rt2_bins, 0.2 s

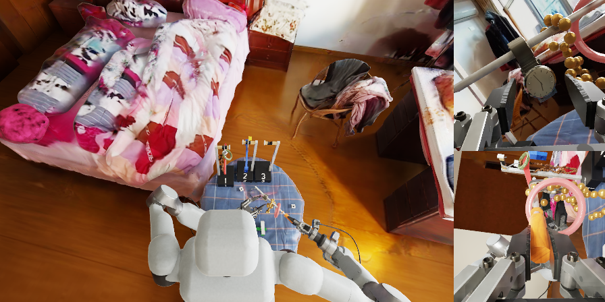R 264 -305 229, 58 82 4, 12 -3 -99, 17. L 369 -179 200, 49 -86 16, -70 -50 -51, 47. Camera -100 -13 1442, 53 2 -84, 2 -100 -1

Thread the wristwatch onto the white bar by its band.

0 128 128 128 128 128 128 255 128 128 128 128 128 128 133
